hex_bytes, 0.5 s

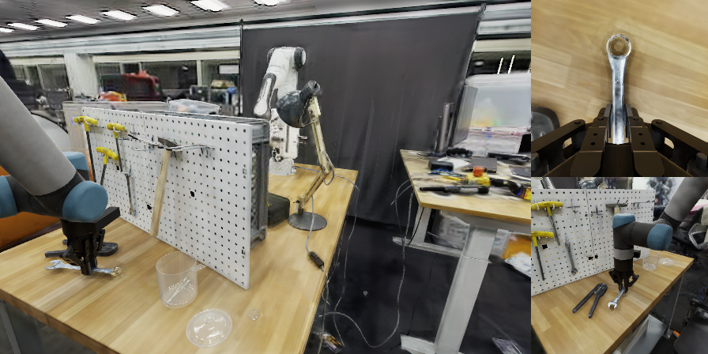R -457 443 590, 0 100 0, -9 0 -100, 13. Camera 468, 1 30 95, 100 -2 0

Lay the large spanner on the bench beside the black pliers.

8077FF7FD80080780E946
